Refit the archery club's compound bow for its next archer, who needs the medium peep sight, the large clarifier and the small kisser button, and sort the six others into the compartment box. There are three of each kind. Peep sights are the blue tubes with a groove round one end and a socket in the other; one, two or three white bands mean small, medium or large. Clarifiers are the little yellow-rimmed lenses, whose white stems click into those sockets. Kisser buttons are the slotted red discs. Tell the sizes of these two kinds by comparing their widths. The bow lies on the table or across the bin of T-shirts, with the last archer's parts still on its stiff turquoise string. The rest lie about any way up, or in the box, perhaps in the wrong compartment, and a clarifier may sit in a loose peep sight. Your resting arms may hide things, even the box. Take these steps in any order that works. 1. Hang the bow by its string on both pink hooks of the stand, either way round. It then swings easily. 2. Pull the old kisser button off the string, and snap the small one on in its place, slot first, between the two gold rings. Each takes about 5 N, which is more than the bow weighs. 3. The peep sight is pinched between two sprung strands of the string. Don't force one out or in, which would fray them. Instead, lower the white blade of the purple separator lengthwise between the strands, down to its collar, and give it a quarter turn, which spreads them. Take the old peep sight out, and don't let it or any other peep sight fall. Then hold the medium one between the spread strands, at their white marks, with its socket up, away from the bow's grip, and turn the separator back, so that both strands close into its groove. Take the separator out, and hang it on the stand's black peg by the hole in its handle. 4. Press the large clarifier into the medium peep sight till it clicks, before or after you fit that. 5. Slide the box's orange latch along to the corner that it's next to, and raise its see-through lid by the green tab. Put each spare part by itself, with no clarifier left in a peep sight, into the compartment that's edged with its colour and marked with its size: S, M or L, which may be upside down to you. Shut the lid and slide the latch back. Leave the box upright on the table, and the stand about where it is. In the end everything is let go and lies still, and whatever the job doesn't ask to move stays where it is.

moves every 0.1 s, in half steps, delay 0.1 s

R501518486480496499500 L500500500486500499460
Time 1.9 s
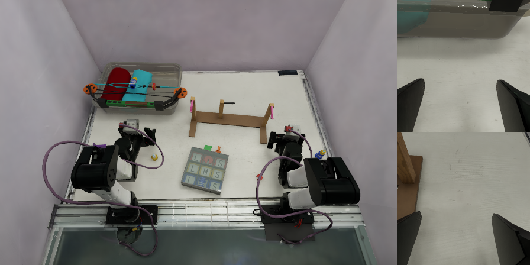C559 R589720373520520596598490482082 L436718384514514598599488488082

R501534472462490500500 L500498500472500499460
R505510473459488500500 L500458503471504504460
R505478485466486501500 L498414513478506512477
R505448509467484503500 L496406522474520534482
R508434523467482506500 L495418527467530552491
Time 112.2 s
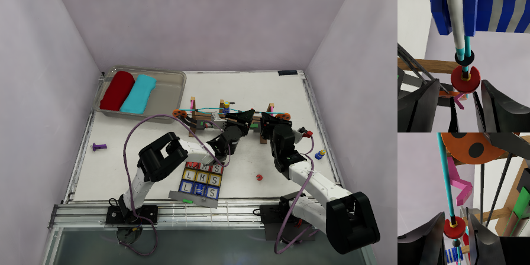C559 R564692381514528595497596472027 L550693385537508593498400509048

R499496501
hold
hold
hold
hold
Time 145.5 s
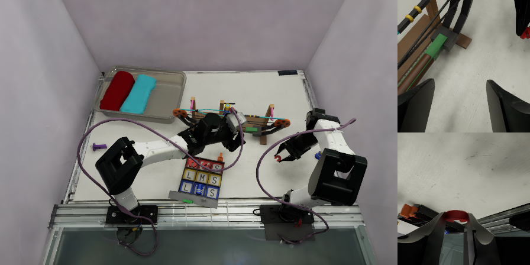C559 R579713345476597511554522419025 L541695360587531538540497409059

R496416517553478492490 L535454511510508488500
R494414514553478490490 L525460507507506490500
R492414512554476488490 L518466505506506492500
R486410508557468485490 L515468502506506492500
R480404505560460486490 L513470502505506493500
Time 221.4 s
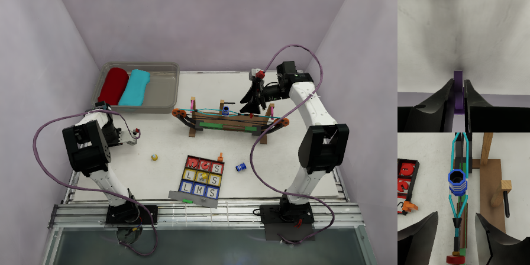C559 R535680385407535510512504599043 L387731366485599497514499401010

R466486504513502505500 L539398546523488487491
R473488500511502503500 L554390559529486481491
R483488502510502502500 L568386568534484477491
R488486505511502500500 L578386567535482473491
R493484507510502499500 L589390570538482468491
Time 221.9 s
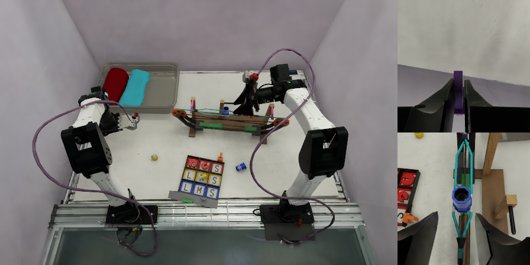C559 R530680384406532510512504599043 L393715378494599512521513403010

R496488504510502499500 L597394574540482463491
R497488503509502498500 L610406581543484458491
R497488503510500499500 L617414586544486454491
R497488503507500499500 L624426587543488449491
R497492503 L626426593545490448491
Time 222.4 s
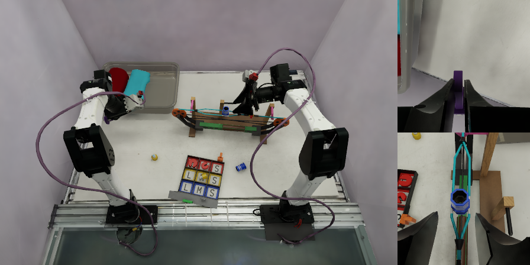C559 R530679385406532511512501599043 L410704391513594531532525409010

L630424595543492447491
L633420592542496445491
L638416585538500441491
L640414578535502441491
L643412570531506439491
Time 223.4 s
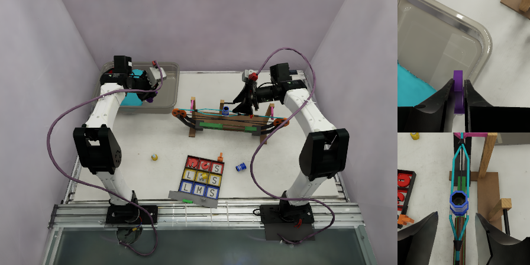C559 R530679385406533512512500599043 L455686409562561549546523414010

L647388509514528441491
L644386498511532441491
L641386485510536442491
L637384475507540445491
L633390462505544446491
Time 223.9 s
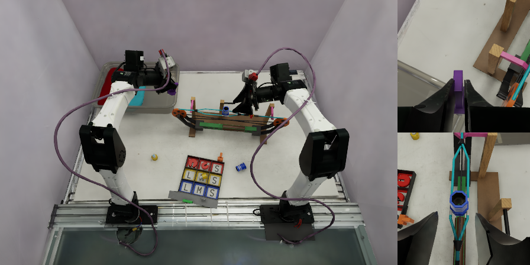C559 R530679385406533512512500599043 L478674408584539539537511408010

L632394452506548448491
L624418443505552452491
L617440436506554456491
L599482431502554463491
L585516430498550472491
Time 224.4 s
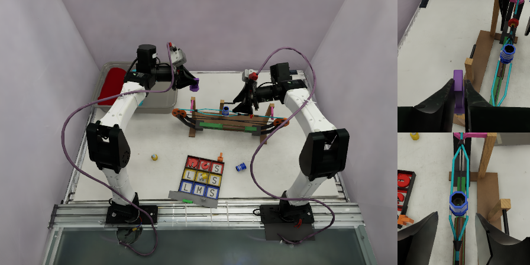C559 R530678385406533512512500599043 L499663400598515514514505401010

L565532435497544479491
L554532440499538482491
L541522447501530486491
L533516453502524487491
L526510463502520493491
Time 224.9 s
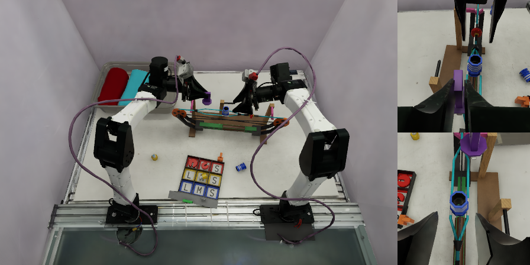C559 R530678385406533512512500599043 L507672390600507495495498400010

L520510468500516494491
L517506477502512496491
L512504481502508496491
L512500484502508496491
L512498486501506499491
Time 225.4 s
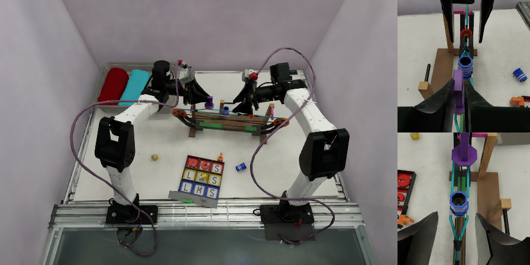C559 R530678385406533512512500599043 L508673388599505491491498400010

L512496486501506499491
L512498486
L510498488
L506498492
hold
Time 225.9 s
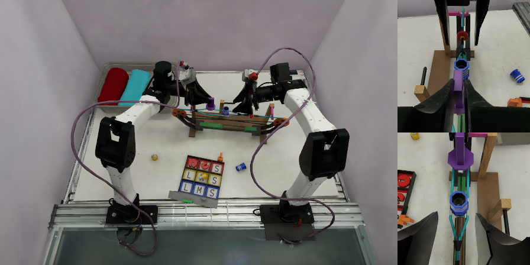C559 R530678385406533512512500599043 L510673386599505488488498401010

hold
hold
R491506505503502500500 L496508504
R484510509 L493516507501498499491
R477518510 L493526507
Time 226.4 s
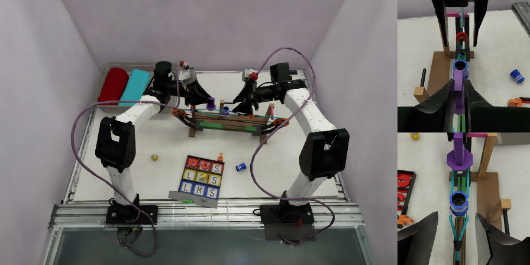C559 R529678385406532512513499599043 L510673386599504488488499401010

R471528507 L494532508
R474538505 L494532508
R477540505 L497530508
R481538506 L495526507
R481538506 L495524507
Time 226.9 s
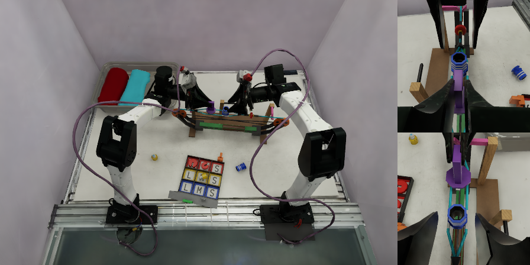C559 R524680386406531512512498599043 L510679386599504487487500401010

R484538504 L495516507
R486540502497502497500 L495512507
R490534501 L495506507
R496528501 L494506505
R499526501 L494506505
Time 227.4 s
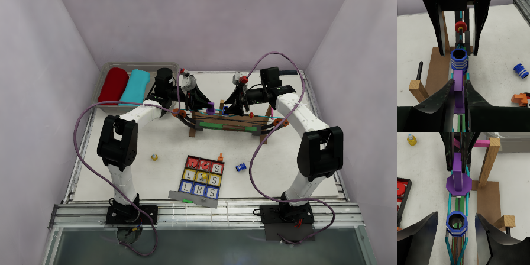C559 R522682386406531511511498599043 L510680386599504487487501401010

R500526500 L496506504
R500526500 L496504504
R500526500496504496500 L497504506
R501524499 L497504506
R500514500 L497502506
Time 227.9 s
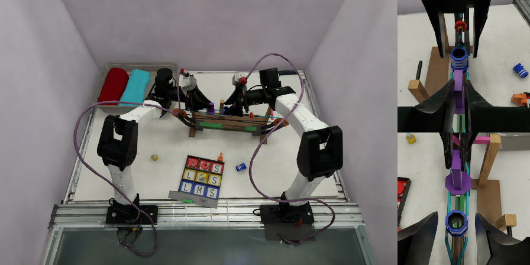C559 R522685386406532512512499599043 L510681386599504487487500401010

R501506501 L496500504
hold
hold
hold
hold
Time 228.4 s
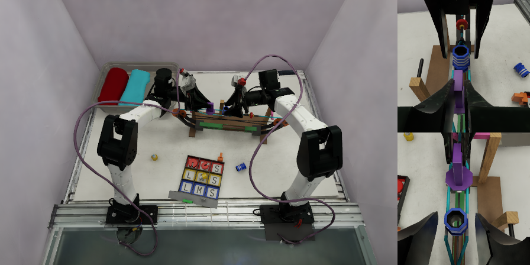C559 R522686386406533513513499599043 L509681386599504488488500401010

hold
R499500499499498501460
R499500499499498501460
R499498499500498500469
R499498499501498501477
R499498499501498501477
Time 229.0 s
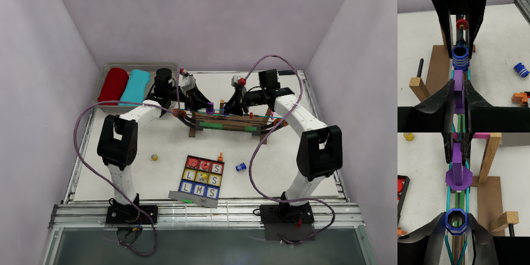C559 R522686386406533513513499599024 L509681386599504488488500401010

R499498499501498501477
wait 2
L504498502499494501491
L508498503500490500491
L508498503500486500491
L506498503500482500491
L504498504500480500491
L504498504499480501491
L506498503499480501491
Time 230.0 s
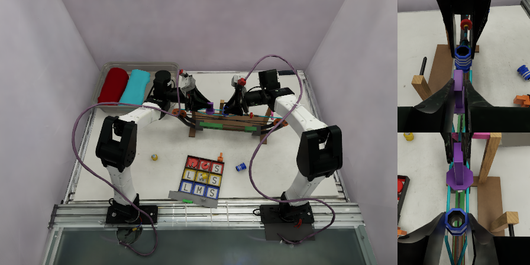C559 R522686386406533513513499599024 L509681387600504495495499400010

L506498503499480501491
L506498503500478500491
L506498503500478500491
L506500503500478500491
L506498503500478500491
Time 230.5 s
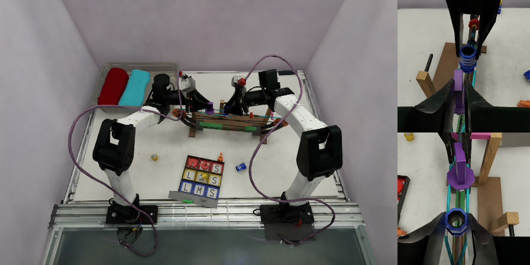C559 R522686386406533512513499599024 L509681387600504505505499400010

L507500502500478500491
L507498502500476500491
L507500502497476500491
L506500503497474500491
L504500504499474499491
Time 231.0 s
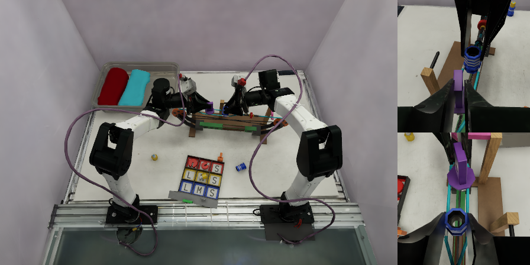C559 R522686386406533512513499599024 L509681387599504516516499401010

L504500504499474499491
L503500506500474500491
L503500506499472501491
L501500507499470501491
L502500509499468499491
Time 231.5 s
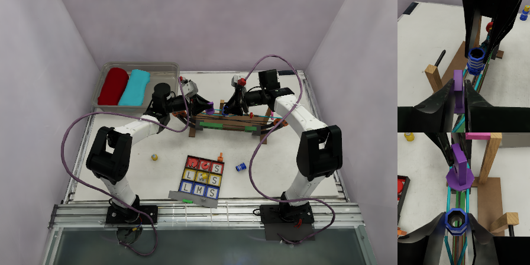C559 R522686386406532512512499599024 L509681387596504528528499404010

L500500508499468499491
L498500510499468499491
L498500510499468499491
L497500511500466500491
L497500511500466500491
